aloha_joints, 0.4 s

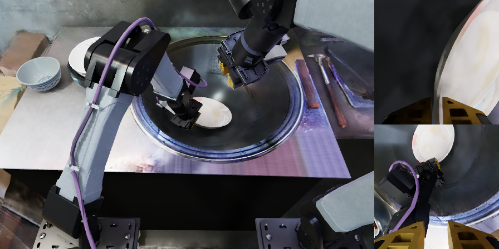R joints 27 84 73 -56 0 87, 300 -73 184, 34 19 -92, -79 -47 -39, 16. L joints -26 141 75 -3 6 -80, 410 10 -131, 27 -25 -93, 74 -56 37, 5. Camera -105 13 559, 59 2 -81, 1 -100 -2
[-0.454, 2.469, 1.314, -0.051, 0.104, -1.388, 0.06, 0.476, 1.470, 1.283, -0.983, -0.008, 1.519, 0.17]

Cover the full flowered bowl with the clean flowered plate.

[-0.461, 2.379, 1.231, -0.035, 0.057, -1.405, 0.20, 0.476, 1.470, 1.283, -0.983, -0.008, 1.519, 0.18]
